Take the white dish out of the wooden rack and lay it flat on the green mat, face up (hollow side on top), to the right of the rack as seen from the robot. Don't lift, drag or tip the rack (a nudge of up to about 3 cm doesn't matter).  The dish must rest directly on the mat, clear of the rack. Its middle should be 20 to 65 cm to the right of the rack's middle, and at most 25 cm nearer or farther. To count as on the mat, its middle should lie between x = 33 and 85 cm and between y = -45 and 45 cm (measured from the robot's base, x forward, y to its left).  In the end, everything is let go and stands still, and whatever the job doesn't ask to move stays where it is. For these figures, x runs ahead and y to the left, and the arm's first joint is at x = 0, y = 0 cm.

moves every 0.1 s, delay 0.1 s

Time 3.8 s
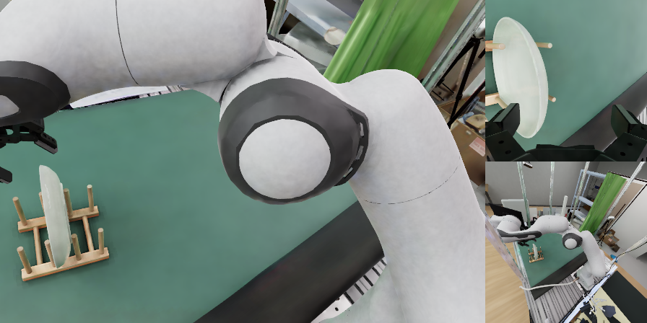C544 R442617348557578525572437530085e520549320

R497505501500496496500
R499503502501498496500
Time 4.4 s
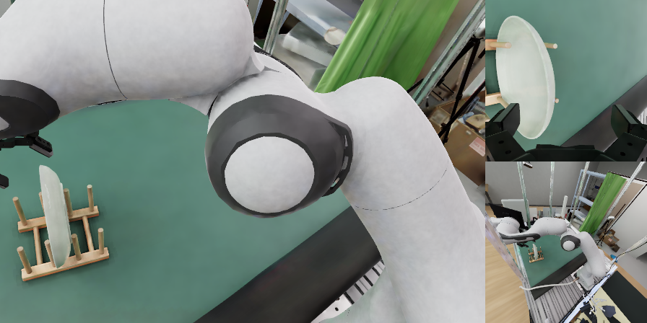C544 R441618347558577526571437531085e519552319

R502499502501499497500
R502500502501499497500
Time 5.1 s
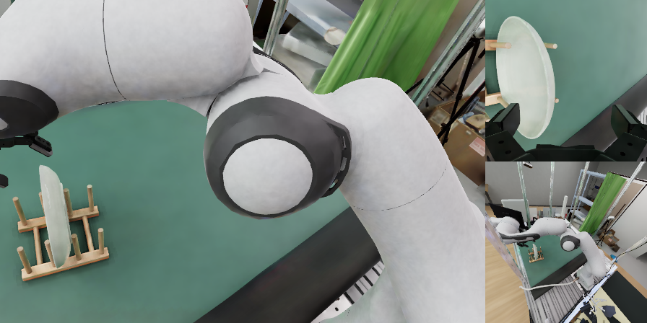C544 R441618347558577526571436531085e519553319

R503499502501499497500
R503499503
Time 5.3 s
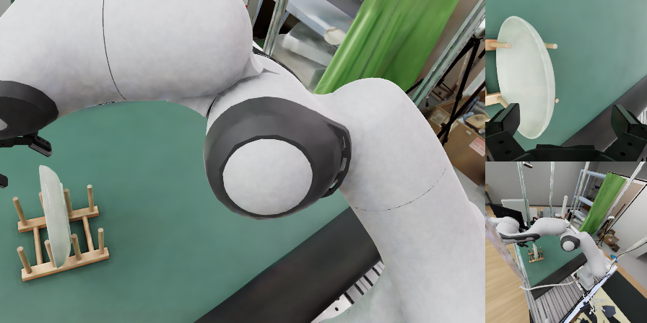C544 R441618347558577526570436531085e519553319

R503499503
R502499503
R502500502
R502500502
R502500502
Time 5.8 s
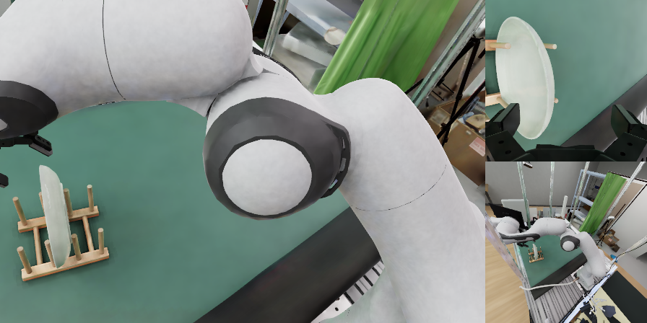C544 R441618348558577526571436531085e518553319

R502499502
R503499502
R503499502
R502512503501499497470
R501522504501499497470
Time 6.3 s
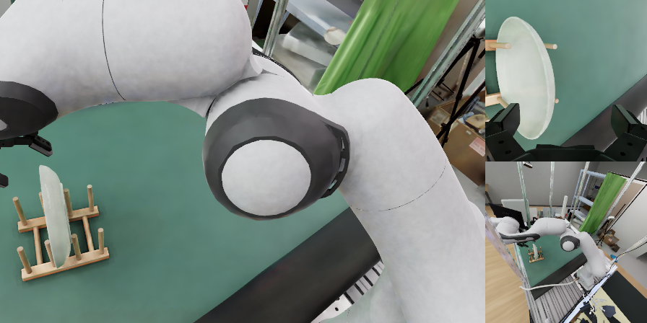C544 R441618348558577526570436531082e518553319

R501529505501499497473
R503530506501499498482
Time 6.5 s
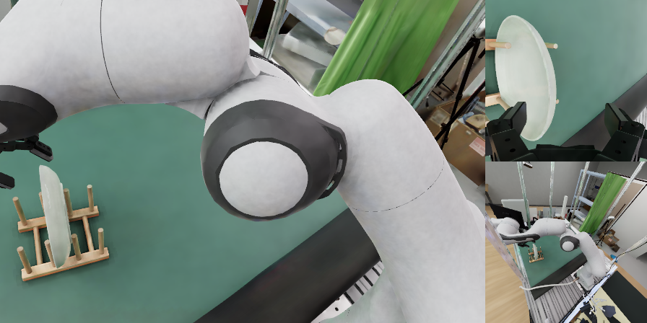C544 R441620348559576526570435531068e518554319

R504526507501498499491
R506521507
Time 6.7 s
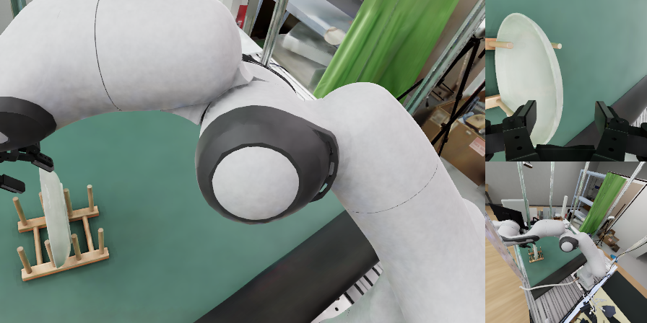C544 R442626348560576526569435532055e517556319

R508515507
R507510506
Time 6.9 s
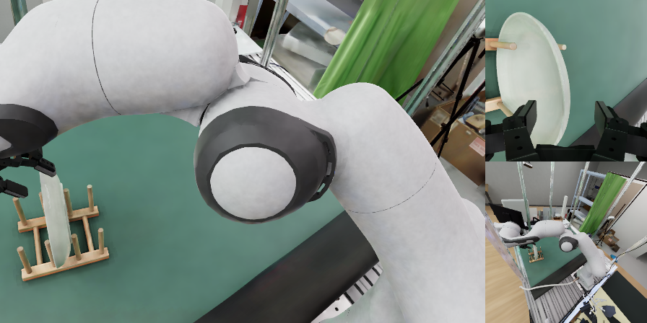C544 R442629349560576526568434533055e517556320

R508507506
R509506506
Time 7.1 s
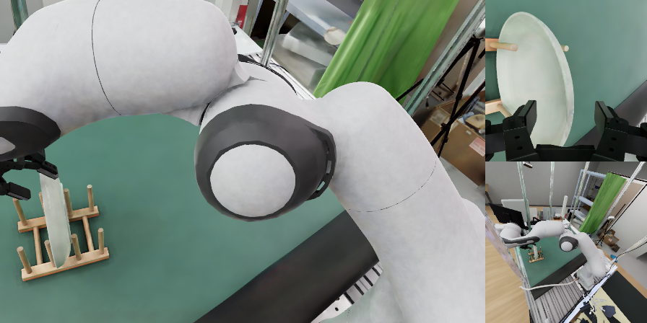C544 R442630349560575526568434533055e517556320

R510505505
R511505505
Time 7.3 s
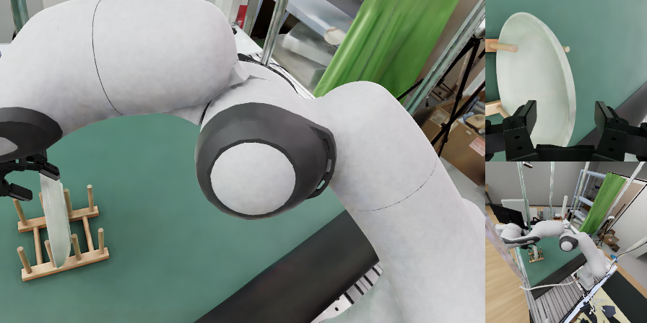C544 R443631350560575526568434533055e518556321

R511504505
R509502504502500501460
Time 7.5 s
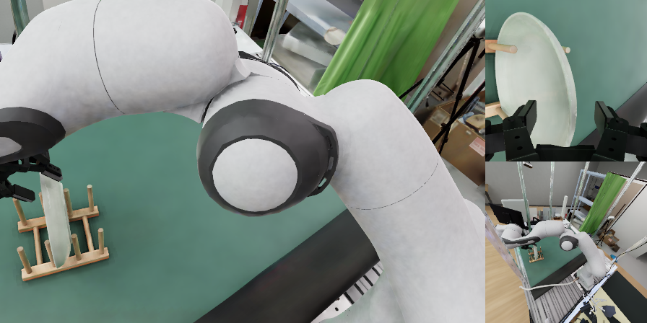C544 R444632350560575526568434533055e518555321

R508500503502500501460
R507498502502500501460
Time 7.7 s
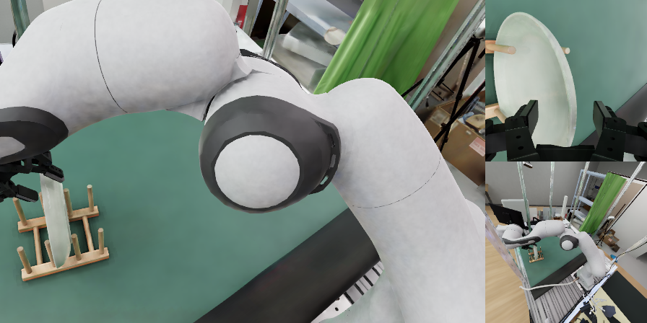C544 R444633351560575526568434533048e518554321

R506498501502500501460
R506498501502500501466
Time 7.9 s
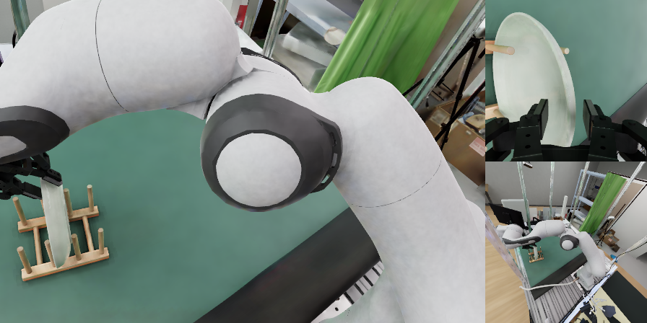C544 R444633351560575526568434532029e519554322

R505499501501500501475
R505499501501500501484
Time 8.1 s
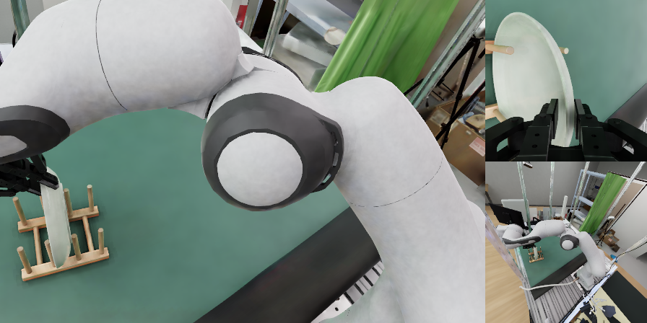C544 R444632351560575527568434532012e519554322

R505501501501500501492
R505501501501500501491
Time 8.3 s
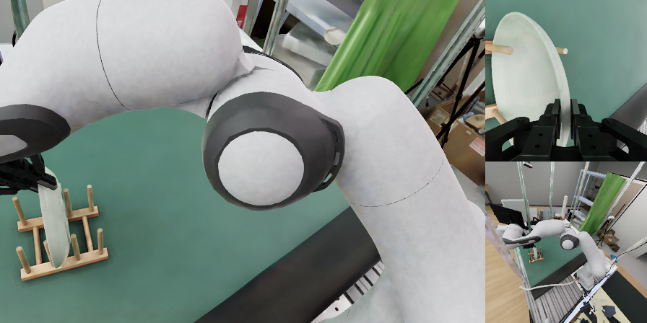C544 R444632351560575527568434532008e519554322

R505501501501500501491
R505500501
R505500501
